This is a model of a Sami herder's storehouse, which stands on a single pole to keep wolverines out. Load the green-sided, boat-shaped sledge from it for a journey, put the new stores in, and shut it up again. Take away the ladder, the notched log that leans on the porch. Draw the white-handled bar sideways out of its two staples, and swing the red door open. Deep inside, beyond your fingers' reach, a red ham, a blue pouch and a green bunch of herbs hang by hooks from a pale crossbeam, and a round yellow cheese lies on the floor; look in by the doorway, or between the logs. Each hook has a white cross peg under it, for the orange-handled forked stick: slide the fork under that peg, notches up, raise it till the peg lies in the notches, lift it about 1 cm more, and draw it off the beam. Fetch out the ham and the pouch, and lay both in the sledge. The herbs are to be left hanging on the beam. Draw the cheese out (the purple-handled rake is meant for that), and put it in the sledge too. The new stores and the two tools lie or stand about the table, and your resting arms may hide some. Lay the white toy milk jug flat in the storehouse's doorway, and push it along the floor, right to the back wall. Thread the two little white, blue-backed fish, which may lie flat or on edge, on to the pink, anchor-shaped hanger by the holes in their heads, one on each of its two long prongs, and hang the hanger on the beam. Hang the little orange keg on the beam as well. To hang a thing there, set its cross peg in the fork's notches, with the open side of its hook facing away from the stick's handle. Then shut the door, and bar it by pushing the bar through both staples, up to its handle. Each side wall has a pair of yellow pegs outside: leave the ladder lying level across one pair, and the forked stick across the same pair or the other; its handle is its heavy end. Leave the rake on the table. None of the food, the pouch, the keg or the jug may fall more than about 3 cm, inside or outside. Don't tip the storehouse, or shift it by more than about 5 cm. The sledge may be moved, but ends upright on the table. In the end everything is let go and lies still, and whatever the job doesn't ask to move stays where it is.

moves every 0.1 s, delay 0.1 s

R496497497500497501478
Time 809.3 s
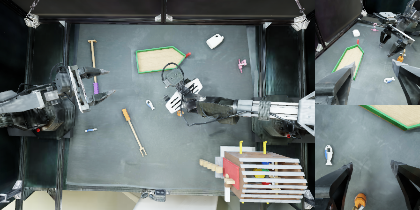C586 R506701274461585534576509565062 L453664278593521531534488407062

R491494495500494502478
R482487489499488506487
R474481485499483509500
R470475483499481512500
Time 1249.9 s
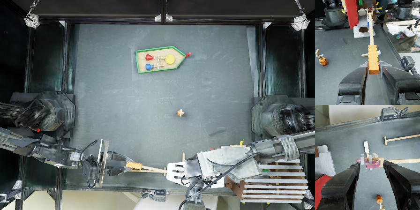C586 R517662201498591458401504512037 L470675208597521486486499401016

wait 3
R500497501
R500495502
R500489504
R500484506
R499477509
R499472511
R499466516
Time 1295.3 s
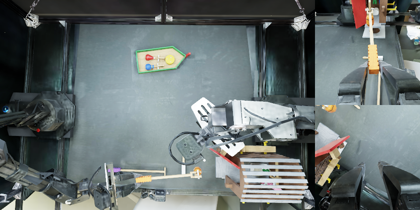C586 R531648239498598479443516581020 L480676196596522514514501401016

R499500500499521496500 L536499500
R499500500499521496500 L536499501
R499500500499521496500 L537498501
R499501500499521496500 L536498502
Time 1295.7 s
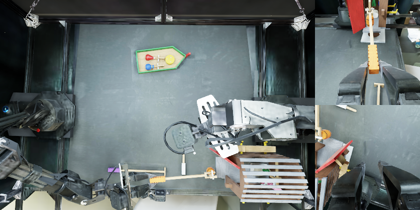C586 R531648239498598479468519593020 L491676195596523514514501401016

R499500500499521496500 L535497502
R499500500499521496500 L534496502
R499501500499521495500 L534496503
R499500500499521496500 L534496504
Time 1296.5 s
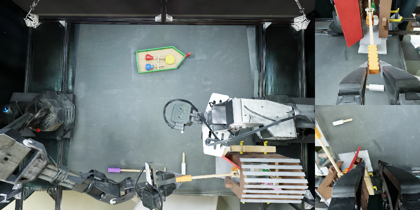C586 R531648238496598479521521596020 L512677196596523514514501401016

R499500500499520496500 L522486509
R499500500499513497500 L515488507
R500501501499513497500 L514489507
R500500501500515497500 L514490506
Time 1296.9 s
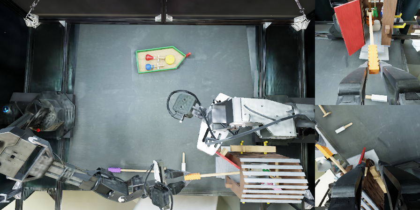C586 R531648237496598479544521587020 L519674198596523514514501401016

R500500501500512497500 L512491505
R500500500500513497500 L511492506
R499500500500515497500 L510493505
R500500500500513498500 L509493505
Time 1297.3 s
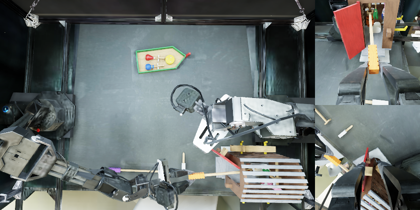C586 R531648237496598479562519576020 L523674199596523513514501401016

R500500501500514497500 L509493506
R500500501499517496500 L510493505
R499500501499520496500 L509493505
R499500501499521496500 L508494505
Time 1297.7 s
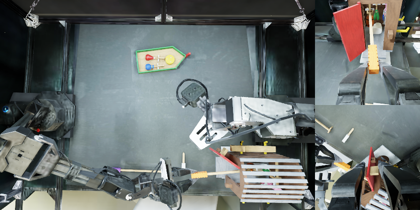C586 R530648236495598480577516562020 L525674200596524513514501401016

R500500501500521496500 L507493504
R500501501500521496500 L506492503
R500500500500513497500 L504492503
R500500501500505499500 L503492503
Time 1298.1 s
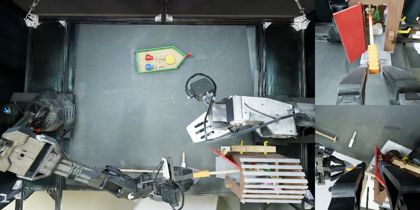C586 R530648236495598480591513540020 L526674201596524513514501401016

L503492503
L503493503
L503493503
L502493502
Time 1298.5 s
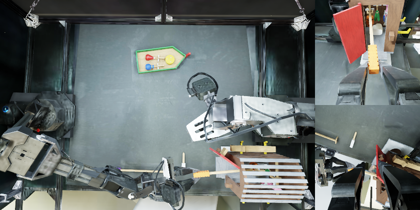C586 R530647236495598480592512537020 L526674201596524514514501401016

L502494502
L502493502
L502494502
L502495502
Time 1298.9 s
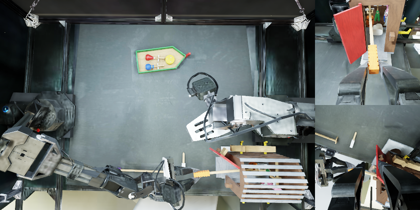C586 R530648236495598480592512537020 L527673201596524514514501401016

L501494501
L501495501
L501495501
L502493502
L502494502
L501494501
L501494501
L501495501
L501495501
L501495501
L501495501
L500496500
L500496501
L501496501
L500496501
L500496501
L500496501
L500496500
L501496501
L500496500
L500497501
L500497501
L500497501
L500497501
L500497500
L500497500
L500497500
L501497500
L503497500
L504497500
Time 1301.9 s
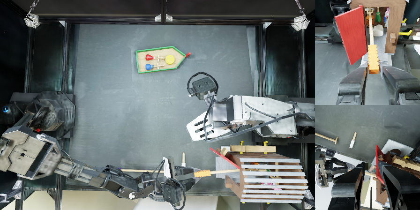C586 R530648236495598480592512537020 L527673202596523514514501401016

L506498502
L506499501
L506502501
L506504501
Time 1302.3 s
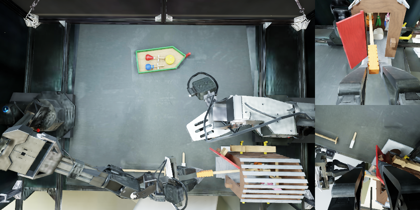C586 R530648236495598480592512537020 L529671202597522514514500401016

L507505501
L507508500
L504510500
L502509500
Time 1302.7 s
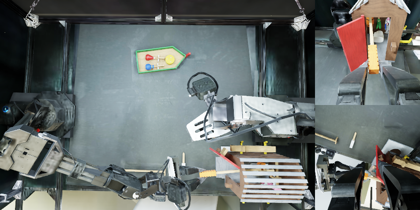C586 R530648236495598480592512537020 L531669203597521514514499401016

L501510499
L501510499
L501509499
L501510499
L501509499
L501509499
L501510499
L501509499
L500510499
L501510500
L500508499
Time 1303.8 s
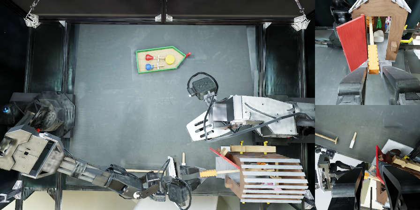C586 R530648236495598480592512537020 L531670203597522514514500401016

L500506499
L500506499
L500506499
L500506499
L500505500
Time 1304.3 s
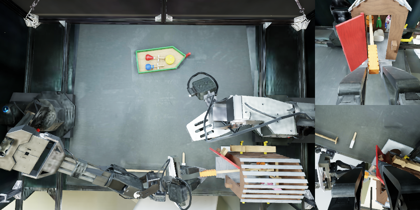C586 R530648236495598480592512537020 L531671203597522514514500401016

L500503499
hold
hold
hold
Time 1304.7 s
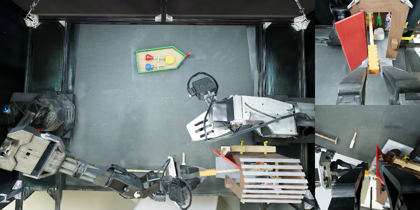C586 R530648236495598480592512537020 L531672203596523514514500401016

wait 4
L501499500
L502500500
L504500501
L506501502
L508501503
L509499504
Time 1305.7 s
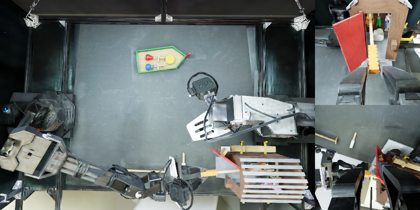C586 R530648236495598480592512537020 L533672202596523514514500401016

L508500504501499500490
L508500504
L508499503
L509500504
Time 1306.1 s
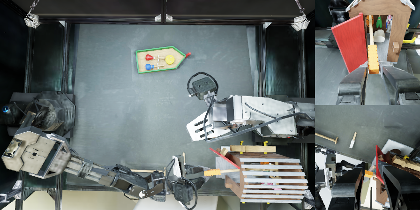C586 R530648236495598480592512537020 L535672203596522514514502401016

L509500504
L509500504
L506500503
L503499503
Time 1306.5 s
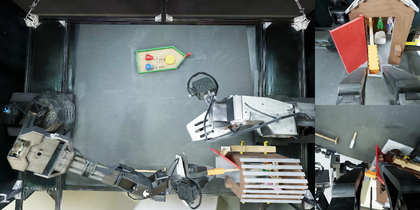C586 R530648236495598480592512537020 L538672204596522514514502401016

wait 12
L500502499
L500503500
L500505499500500501490
L500507500
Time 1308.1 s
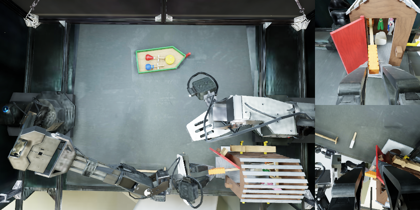C586 R530648236495598480592512537020 L539672204596522514514501401016

L500509500
L500508500
L500509500501500502490
L500509500
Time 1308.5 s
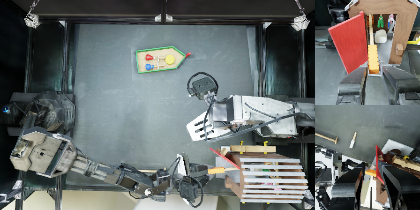C586 R530648236495598480592512537020 L539674204596523514514502401016

L500507500
L499505499
L500503500
L500503499
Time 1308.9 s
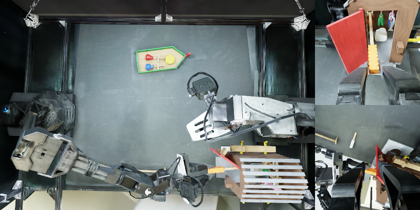C586 R530648236495598480592512537020 L539675204596524515514502401016

L499503499
L500503500
L500503500
L500503500
L500503500
L500503501
L499503499
L500502501
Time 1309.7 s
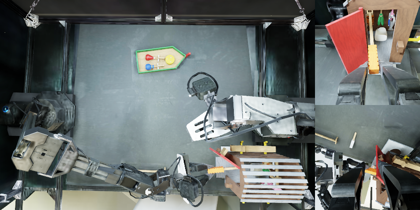C586 R530648236495598480592512537020 L539675204596524515514503401016

L499502499
L500502501
L500502500
L500502500
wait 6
R502500497500502500500 L497493497499500499490
R505500493500505499500 L494487494498501498490
R509502490501512498500 L491489493
R512502487501517498500 L488490494
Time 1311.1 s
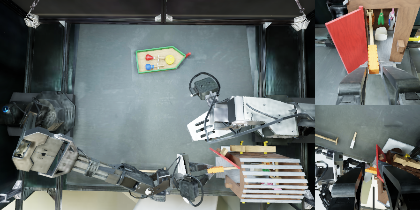C586 R530647236495598480593512534020 L539676204596524515515502401016

R513503486501519498500 L485491493
R514503487501520498500 L484491494
R515504488501521498500 L482492492
R515504487502521498500 L481493491499500498490
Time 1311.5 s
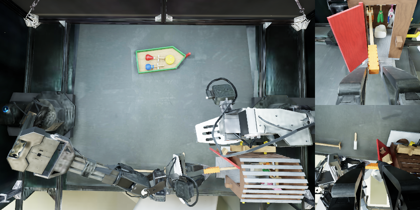C586 R535648231493598483599508508020 L535676203596524515515502401016

R514504487502521498500 L478494489
R514505487501520497500 L477493488498500497490
R514505488501520497500 L473493488498501497490
R515505488501521497500 L471492489499502498490
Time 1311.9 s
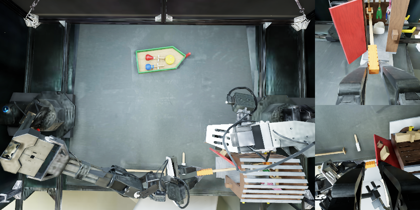C586 R538649227492599487598506484020 L530677202596524515516500401016

R515505487502521497500 L468493489500503499490
R515505487502521497500 L466493488500503499490
R512506489501518497500 L463493491500503499490
R510505491501514497500 L464493493500503499490
